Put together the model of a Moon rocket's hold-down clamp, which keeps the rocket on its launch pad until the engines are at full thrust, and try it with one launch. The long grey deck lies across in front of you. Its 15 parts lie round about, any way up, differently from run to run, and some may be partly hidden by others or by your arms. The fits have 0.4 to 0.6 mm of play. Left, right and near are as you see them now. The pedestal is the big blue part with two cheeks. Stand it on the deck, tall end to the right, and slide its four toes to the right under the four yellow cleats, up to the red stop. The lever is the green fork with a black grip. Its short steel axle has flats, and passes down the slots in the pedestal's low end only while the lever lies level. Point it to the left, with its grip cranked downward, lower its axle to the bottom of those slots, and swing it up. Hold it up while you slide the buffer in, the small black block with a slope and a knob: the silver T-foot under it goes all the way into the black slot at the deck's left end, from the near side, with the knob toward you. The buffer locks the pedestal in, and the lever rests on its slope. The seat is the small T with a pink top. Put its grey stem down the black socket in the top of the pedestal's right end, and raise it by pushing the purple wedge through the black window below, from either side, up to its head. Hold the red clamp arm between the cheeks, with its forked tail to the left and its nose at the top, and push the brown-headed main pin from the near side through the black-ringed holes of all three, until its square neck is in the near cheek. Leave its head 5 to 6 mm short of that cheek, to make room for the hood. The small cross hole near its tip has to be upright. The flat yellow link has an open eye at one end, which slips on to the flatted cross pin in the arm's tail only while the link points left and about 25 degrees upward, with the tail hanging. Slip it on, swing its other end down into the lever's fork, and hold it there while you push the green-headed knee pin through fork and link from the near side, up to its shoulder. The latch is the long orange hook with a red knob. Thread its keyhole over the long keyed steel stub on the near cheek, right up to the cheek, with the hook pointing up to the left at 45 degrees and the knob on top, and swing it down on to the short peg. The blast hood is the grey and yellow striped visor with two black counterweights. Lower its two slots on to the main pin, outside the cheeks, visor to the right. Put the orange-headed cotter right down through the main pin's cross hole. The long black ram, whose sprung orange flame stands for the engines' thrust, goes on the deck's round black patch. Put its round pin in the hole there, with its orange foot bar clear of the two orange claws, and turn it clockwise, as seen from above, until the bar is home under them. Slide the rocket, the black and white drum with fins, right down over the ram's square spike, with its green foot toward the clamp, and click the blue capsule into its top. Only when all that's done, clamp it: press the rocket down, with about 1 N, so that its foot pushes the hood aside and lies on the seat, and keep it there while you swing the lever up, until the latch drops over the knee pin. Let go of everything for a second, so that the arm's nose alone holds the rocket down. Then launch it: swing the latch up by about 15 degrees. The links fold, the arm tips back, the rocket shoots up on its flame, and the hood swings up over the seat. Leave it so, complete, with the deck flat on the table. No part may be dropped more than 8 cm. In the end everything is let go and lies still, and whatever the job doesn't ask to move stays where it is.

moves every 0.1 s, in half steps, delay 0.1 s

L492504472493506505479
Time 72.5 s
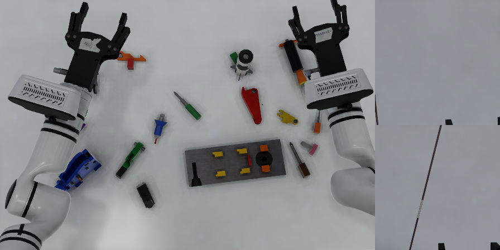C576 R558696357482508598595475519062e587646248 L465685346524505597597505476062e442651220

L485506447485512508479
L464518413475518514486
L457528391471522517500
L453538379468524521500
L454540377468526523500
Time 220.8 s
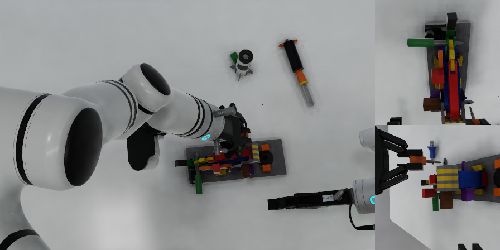C576 R539715268414550493550587504012e612644230 L527704296550586506489500599011e474585269

L500506500
L500506500
L502504500
L502506500
L500510502
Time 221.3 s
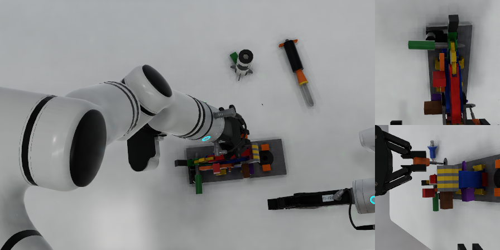C576 R539715268414550493550587504012e612644230 L527706296549587505489500599011e475586269

L500512500
L500512500
L500512500
L500508500
hold
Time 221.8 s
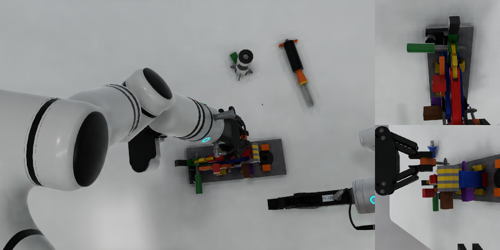C576 R539715268414550493550587504012e612644230 L527708296549587505489500599011e475588269

hold
hold
R508498513511506496514
R516498525521510493514
R529498543534514489510 L500500502502500500514
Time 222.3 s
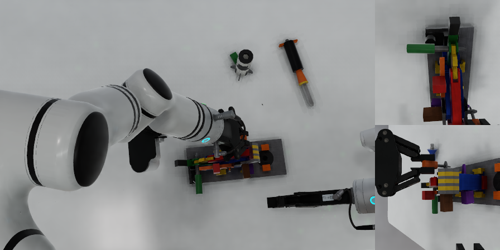C576 R540715269414552497551586507019e613644227 L527709296549587505489500599011e474588269

R535500555543516485500 L500500502500500500508
R542502564550520480500 L500500500500498500506
R542504564552522478500
R542506566551522476500 L490478496
R540510565547520473500 L478458498
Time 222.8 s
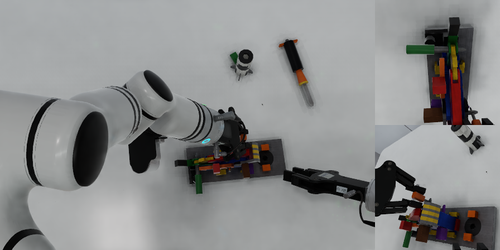C576 R550717284426559532567567531025e613645209 L527708296549587506489500599019e474588269

R541512568545520471500 L477454502
R542516566546522469500e433526450 L482460501
R542520566542522466500e425526461 L490478498
R540524563538524466500 L498492502
R537524557534522469500 L500498500
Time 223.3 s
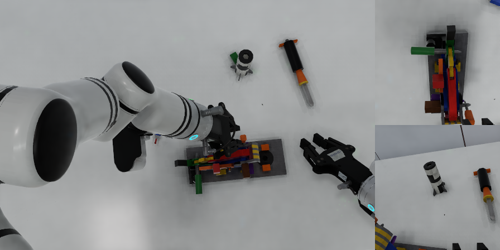C576 R561721301452557567588527540025e600650198 L522701296549587506488500599019e470580268

R533528544526520476500
R527526531517516483500e450514510
R519522519508514489500e468508511
R509512510503506494500
R501502504
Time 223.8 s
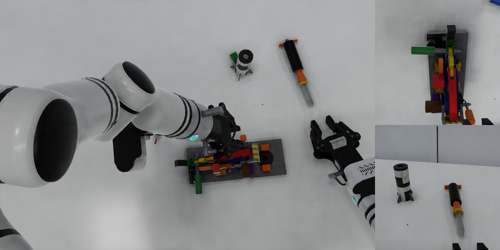C576 R567727310472550582595502532025e586654198 L523700295549587506488500599019e470580268

hold
hold
hold
R492500525500500500493
R484502548500500498493
R477506565503500496495
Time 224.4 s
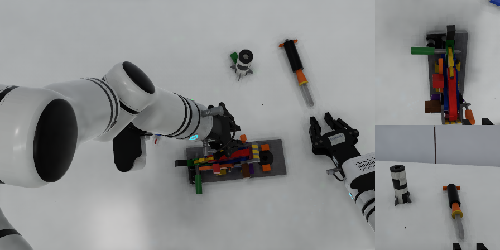C576 R567727314472550582595503531021e585655201 L522700295549587506488499599019e470580268

R476514569
R481518554e500506561
R488520536
R497518516
R499508506
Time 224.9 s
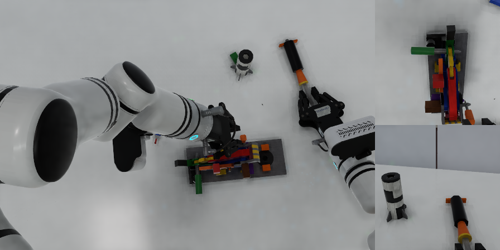C576 R562730327473549583595501530019e584656214 L522700295549587506488499599019e470580268

R500502500500500500481
R500500500500500500481
R500498500500500500491
R500500500500500500494e512498500
R500500500500498500494e512498502
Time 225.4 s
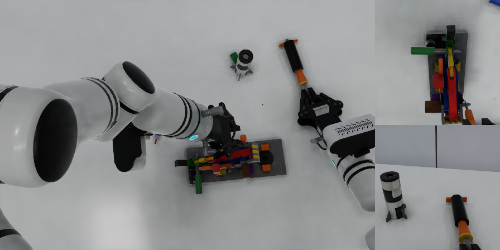C576 R562730327473549583595501530007e584656215 L522700295549587506488499599019e470580268

R500502498498498500494
hold
hold
hold
hold
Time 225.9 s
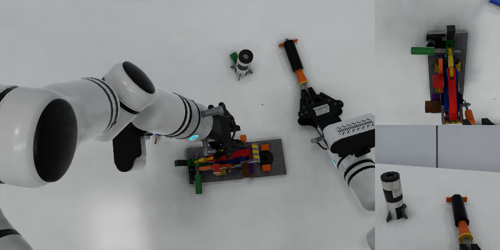C576 R562730327473550582595501531007e585656216 L522700295549587506488499599019e470580268

hold
hold
hold
R502474500 L476500498
R502450500502498500494 L450500496
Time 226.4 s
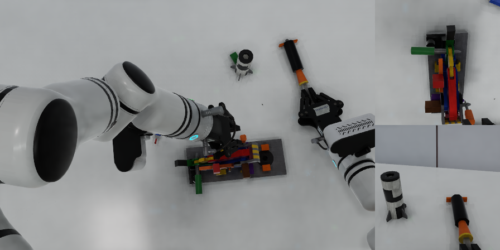C576 R562730327473550582595502530007e587656216 L522700295549587506489499599019e469580268

R507426495512476500494 L416502494
R512420488515460505494 L396502491
R527432484515452507494 L380502490
R525442484517448507493 L376500489
R514450478515448507493 L372500491
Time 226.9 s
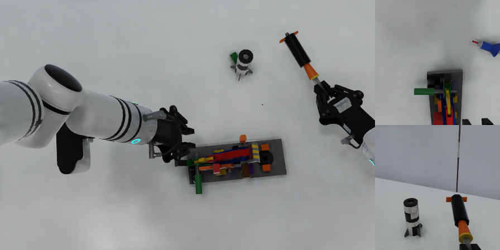C576 R564713324448540575583502556007e604650217 L499700293549587506490498600019e453579267

R507456471513448506493 L374500491
R481460444510446504493 L388502493
R464462425508446501493 L401502496
R447466406507442497493 L430500496
R445466402507442495493 L448500497
